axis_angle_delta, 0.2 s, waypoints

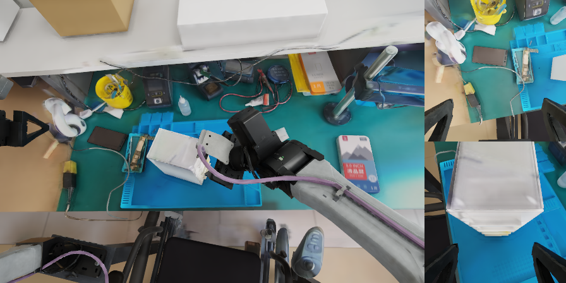R 303 29 162, 8 69 -72, 99 -13 -1, 72. L 277 439 309, 45 -2 -89, 0 -100 3, 90. Camera 141 -45 698, 37 15 -92, 17 -98 -9

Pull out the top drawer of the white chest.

right position: 0.1 2.2 -0.7; rotation: 0.69 -0.67 -0.28 0.3; gripper: 7.6
